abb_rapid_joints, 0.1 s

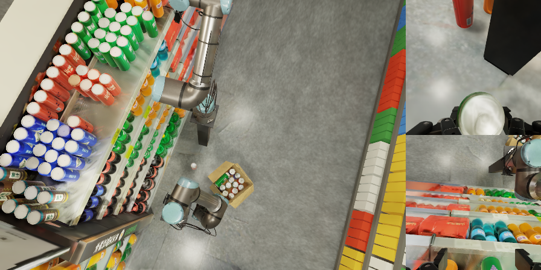R joints 0 -106 60 -44 -77 -89, 193 -578 1569, 23 0 -97, 1 100 0, 87. L joints -101 57 47 -179 -106 -46, -170 295 130, 30 22 -93, 60 -80 1, 57. Camera -128 179 2610, 6 -21 -98, -96 -27 0
T_ROB_R: MoveAbsJ [0.3,-106.2,60.3,-44.2,-77.0,-89.2], vmax, fine, tool0;
T_ROB_R: g_MoveTo 87.5;
T_ROB_L: MoveAbsJ [-101.1,57.0,47.5,-179.1,-106.2,-45.5], vmax, fine, tool0;
T_ROB_L: g_MoveTo 57.3;

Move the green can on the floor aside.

T_ROB_L: MoveAbsJ [-101.3,58.5,44.7,-178.4,-106.2,-45.6], vmax, fine, tool0;
T_ROB_L: g_MoveTo 87.1;
